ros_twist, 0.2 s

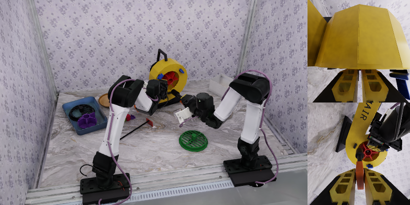R 353 -107 146, 95 27 -15, 0 48 88, 13. L 481 -34 173, 87 -50 -2, 2 -1 100, 4. Camera -735 226 941, 80 -13 -58, -16 -99 0

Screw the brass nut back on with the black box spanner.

right_twist: {linear: {x: 0.003, y: -0.001, z: 0.001}, angular: {x: 0.01, y: -0.01, z: 0.00}}
right_gripper: {position: 0.000}
left_twist: {linear: {x: 0.000, y: 0.000, z: 0.000}, angular: {x: 0.00, y: 0.00, z: 0.00}}
left_gripper: {position: 0.000}
